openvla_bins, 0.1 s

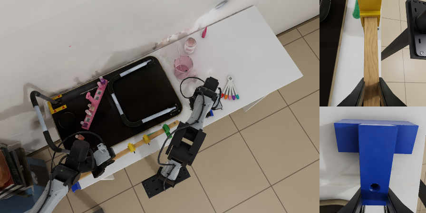R 174 25 1244, -1 26 97, 33 91 -24, 26. L -205 222 1116, 63 0 78, 49 78 -39, 16. Camera 1249, 0 -26 -97

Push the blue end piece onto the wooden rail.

128 127 126 128 128 128 52 128 128 128 128 128 128 0
